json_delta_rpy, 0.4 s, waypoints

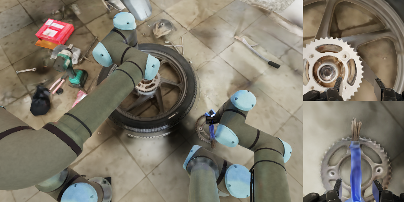R 258 -323 88, 0 0 -100, 15 99 0, 50. L 538 64 203, -5 2 -100, -33 94 3, 52. Camera 62 10 926, 40 -2 -92, -11 -99 -2

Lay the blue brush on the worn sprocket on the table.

{"right": {"position": {"x": 0.8, "y": -0.5, "z": 29.4}}, "left": {"position": {"x": 0.1, "y": -0.1, "z": 0.0}, "rotation": {"roll": 0.1, "pitch": 0.1, "yaw": 0.0}}}
